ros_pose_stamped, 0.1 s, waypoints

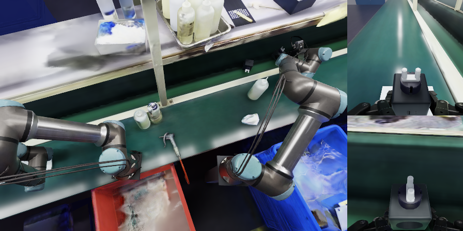R 816 -726 34, 63 29 -72, 42 -91 0, 58. L -42 988 69, -24 77 -59, 95 30 0, 58. Camera -100 2 1018, 39 3 -92, 3 -100 -2
right_pose: {position: {x: 0.8164, y: -0.7260, z: 0.0338}, orientation: {x: -0.907, y: -0.199, z: -0.363, w: 0.081}}
right_gripper: {position: 0.0585}
left_pose: {position: {x: -0.0423, y: 0.9881, z: 0.0691}, orientation: {x: -0.526, y: -0.720, z: -0.268, w: 0.365}}
left_gripper: {position: 0.0583}

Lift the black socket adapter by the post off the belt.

right_pose: {position: {x: 0.8167, y: -0.7260, z: 0.0341}, orientation: {x: -0.907, y: -0.199, z: -0.363, w: 0.080}}
right_gripper: {position: 0.0179}
left_pose: {position: {x: -0.0429, y: 0.9881, z: 0.0665}, orientation: {x: -0.527, y: -0.719, z: -0.269, w: 0.364}}
left_gripper: {position: 0.0179}
